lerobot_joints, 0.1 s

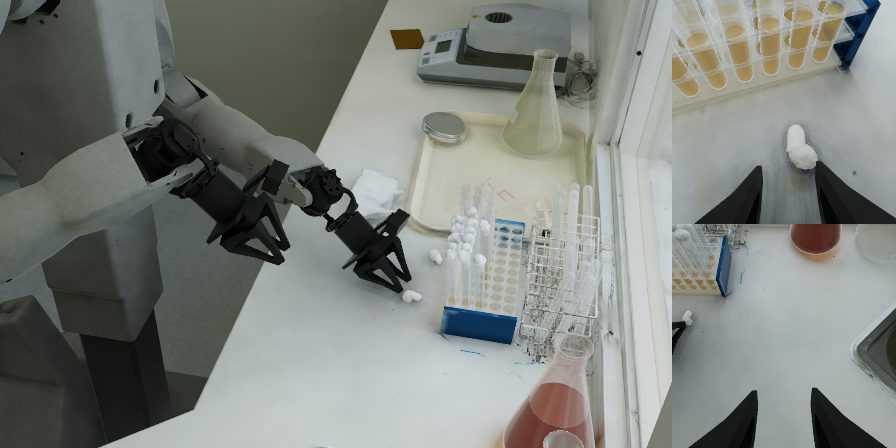R joints 15 -38 4 139 -78 -54 -60, 441 -259 243, 71 -1 -70, -1 -100 0, 33. L joints 6 9 -35 -91 24 37 -21, 592 -38 25, 75 -25 -62, -32 -95 0, 34. Torso joints -133. Base. Camera 718 -1150 994, -17 78 -60, 98 21 0
{"right_j1.pos": 15.3, "right_j2.pos": -37.8, "right_j3.pos": 4.0, "right_j4.pos": 138.9, "right_j5.pos": -78.2, "right_j6.pos": -54.4, "right_j7.pos": -59.5, "right_grip.pos": 37, "left_j1.pos": 6.5, "left_j2.pos": 9.3, "left_j3.pos": -35.2, "left_j4.pos": -90.8, "left_j5.pos": 23.6, "left_j6.pos": 37.2, "left_j7.pos": -20.7, "left_grip.pos": 38, "t1.pos": -132.8, "forward.pos": 0.0, "left.pos": 0.0, "turn_left.pos": 0.0}

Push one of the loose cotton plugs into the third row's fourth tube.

{"right_j1.pos": 15.3, "right_j2.pos": -37.8, "right_j3.pos": 4.0, "right_j4.pos": 138.9, "right_j5.pos": -78.2, "right_j6.pos": -54.4, "right_j7.pos": -59.5, "right_grip.pos": 38, "left_j1.pos": 7.7, "left_j2.pos": 9.5, "left_j3.pos": -36.5, "left_j4.pos": -89.5, "left_j5.pos": 25.2, "left_j6.pos": 36.4, "left_j7.pos": -20.9, "left_grip.pos": 32, "t1.pos": -132.8, "forward.pos": -0.1, "left.pos": 0.1, "turn_left.pos": 0.0}
